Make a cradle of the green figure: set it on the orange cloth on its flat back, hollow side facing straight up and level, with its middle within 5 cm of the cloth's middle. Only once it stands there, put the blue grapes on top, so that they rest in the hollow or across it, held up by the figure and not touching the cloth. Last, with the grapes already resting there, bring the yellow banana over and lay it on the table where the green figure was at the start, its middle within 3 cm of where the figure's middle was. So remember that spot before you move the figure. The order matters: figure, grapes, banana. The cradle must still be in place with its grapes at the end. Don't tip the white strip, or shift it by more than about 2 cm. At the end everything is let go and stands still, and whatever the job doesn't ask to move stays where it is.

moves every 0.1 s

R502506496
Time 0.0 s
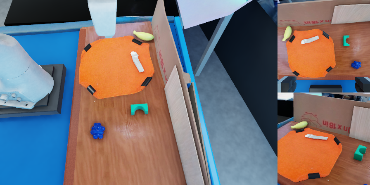C563 R479583343496600500506500400079e366495334

R504511493500502501500
R508525483500511505500
R511539475500519510500
R515551468502529515500
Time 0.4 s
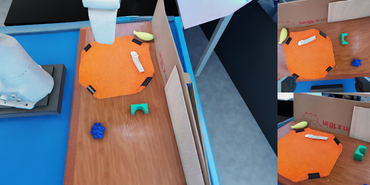C563 R480587339493600500495500400079e372493335

R518558465503535519500
R522559466506539521500
R525558467508541521500
R526556468510541520500
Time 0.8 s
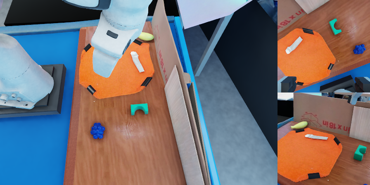C563 R483603329477597512458501409079e393489335

R526556467511541519500
R525555468512541517500
R524554468513540516500
R524553468514539515500
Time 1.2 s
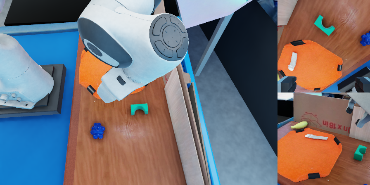C563 R488618320472589535425503434079e418491330

R523552468515539514500
R522551469516538512500
R521550470517538511500
R520548470517534509500
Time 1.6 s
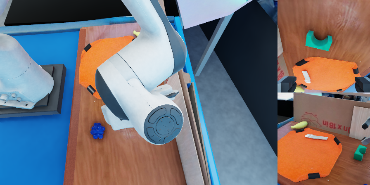C563 R494632311483580558405502469079e436499322

R520547471516530507500
R517539476512521504500
R514532481509512502500
R511520490506505501500
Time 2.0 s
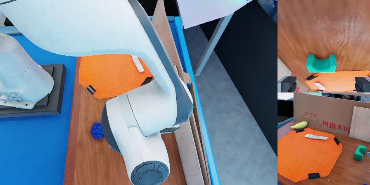C563 R497643304493573568400499491079e447508315

R508510496504502500500
R506504500503501499500
R504501501503501499500
R503501502
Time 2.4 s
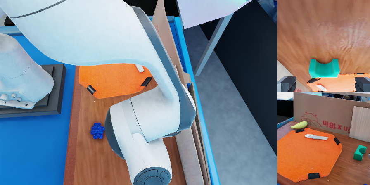C563 R499644303494572569400499492079e449510313

R502501502
R501502501
R501503500
R500503499
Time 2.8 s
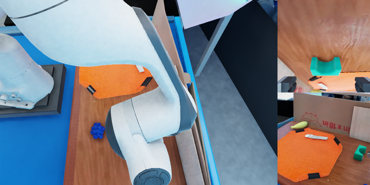C563 R499644304494571571400500492079e449510313

R500502498
hold
hold
hold
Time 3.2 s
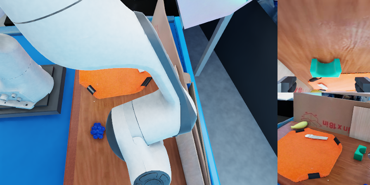C563 R499645303494570571400500492079e450511313

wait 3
R499501505
R499504510
R497510520
R496516529499498500500
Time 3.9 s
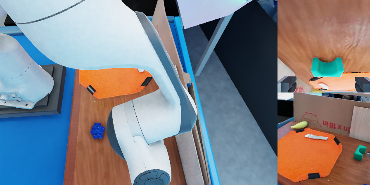C563 R500645305495569572400500493079e450511313

R494521530
R493524527497498500500
R494522520497499500500
R494518513497500500500
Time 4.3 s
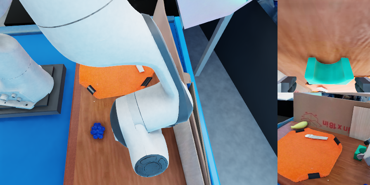C563 R499651313494569572400500491079e453513314

R495515507497500500500
R496512505497500500500
R497510504497500500500
R498508504497500500500
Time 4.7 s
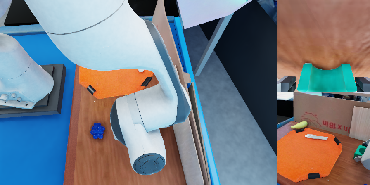C563 R498654314494569573400500492079e454515314

R498506503497500500500
R499505503497500500500
R499504503497500500495
R499504503497499500495
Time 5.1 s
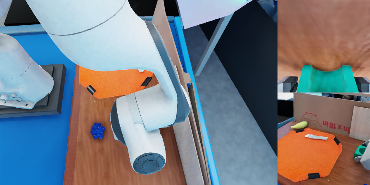C563 R499654314494569572400500492072e455515314

R498503503497499500494
R497502503498500500494
R497501502499500500495
R498500501499500500494
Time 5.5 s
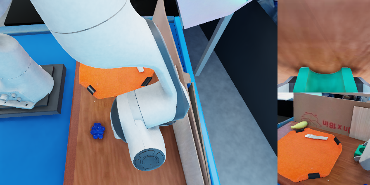C563 R498656315494570571400500491062e455515314

R499499500500500500495
R500498499500500500494
R500498499500500500494
R500498499500500500495
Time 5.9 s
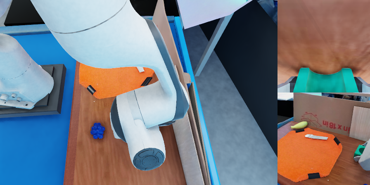C563 R498656315494571571400500491060e455515314

R500498499500500500507
R500498499
R500498499
R500498499
R500498499
R500498499
R500498499
R500498499
R499498499
R499498500
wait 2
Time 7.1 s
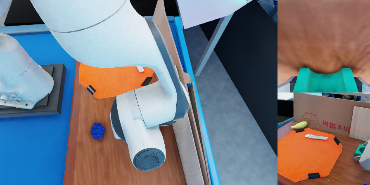C563 R498655314494571570400500491060e455515315

hold
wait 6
R500493499
R500486500
R498467503500495496500
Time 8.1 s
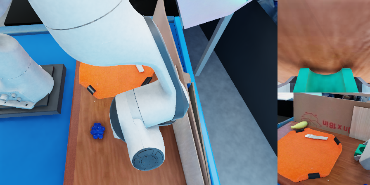C563 R498654314494571570400501491060e453513315

R496451508501490492500
R493449516502479481500
R490454522503470472500
R485467528503463466500
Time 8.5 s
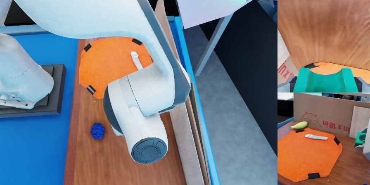C563 R497640318494570571407521471060e444505318

R483478533503459464500
R483488535503458463500
R484493534503458462500
R485497533503459462500
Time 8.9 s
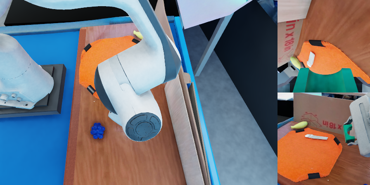C563 R492635328490570571442554439060e438500322

R486499532503459461500
R488500533504460461500
R489500533505461461500
R489499534505461461500
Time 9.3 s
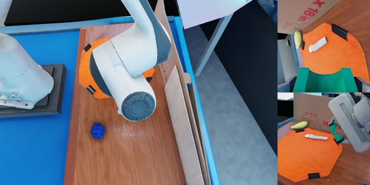C563 R487635338487570570498571429060e435498325

R490499534506461461500
R490499535506461461500
R490499535506461460500
R490500535506461460500
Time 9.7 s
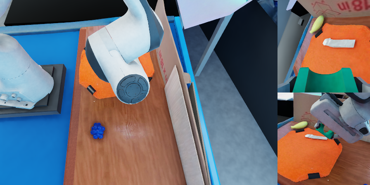C563 R483635348485569570553566447060e433496328

R490501535506460461500
R490504534506460461500
R491507534507461461500
R491513532508461461500
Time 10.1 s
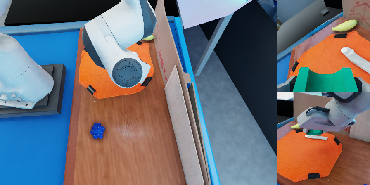C563 R479636358483570570591538483060e432496331

R492518530508461462500
R494528525507466467500
R497538522506471473500
R500541516504482483500
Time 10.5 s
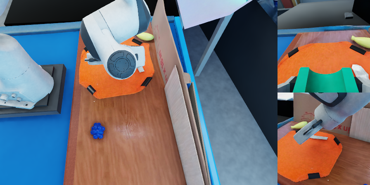C563 R475641364483571568598505519060e435497333

R503541512503491492500
R508536509502497497500
R512531508
R514524508
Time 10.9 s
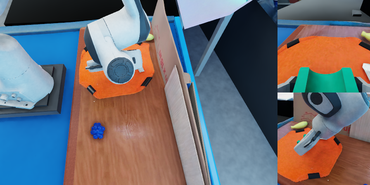C563 R473649365482571568597501525060e443502331

R513519508
R513514507
R512512507
R511510507
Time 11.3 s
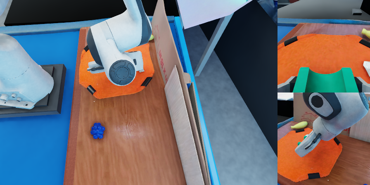C563 R473651365482571568597501525060e446504330

R511510506
R510510506
R510510506
R509509506
R506508505
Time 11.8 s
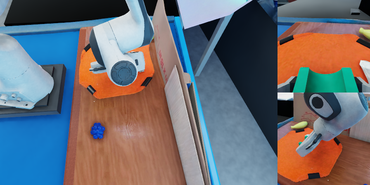C563 R476653366483571568597500524060e448505330

R503505504
R501502502
hold
R500496499
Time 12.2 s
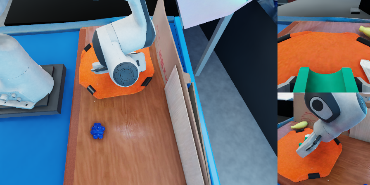C563 R476654367483570569597500524060e450507330

R499496499
R499496499
R499496499
R499496499
R499496499
R499496499
R499496499
R498497499
R497498499
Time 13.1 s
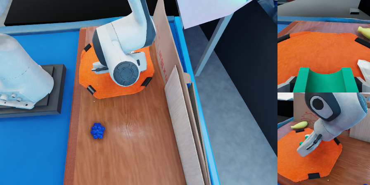C563 R477654367483571569597500524060e449506330

R496499500
R497499500
hold
hold
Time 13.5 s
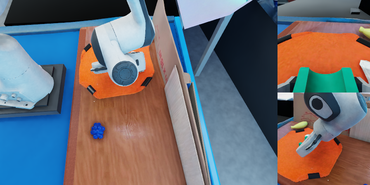C563 R476653367483571568597500524060e449506330

hold
hold
R501500501500500500518
R501500501500500500518
R501500500500500500512
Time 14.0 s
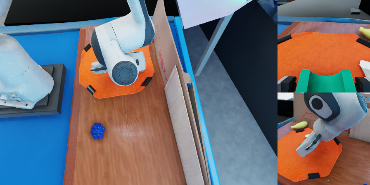C563 R476653367483571568597500524079e449506330

hold
hold
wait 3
R500494500
R500487500
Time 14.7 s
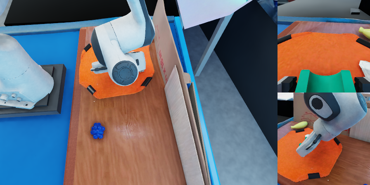C563 R476653367483571568597500524077e448505330

R498470491499500501500
R495456482498501503500
R488456460490503507500
R484462441483506510500
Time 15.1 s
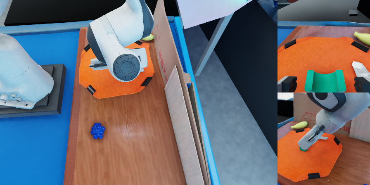C563 R477644362482574565597504522077e439499331

R479475428478508511495
R477487424476509511495
R477497422475509508494
R478503422474508505495
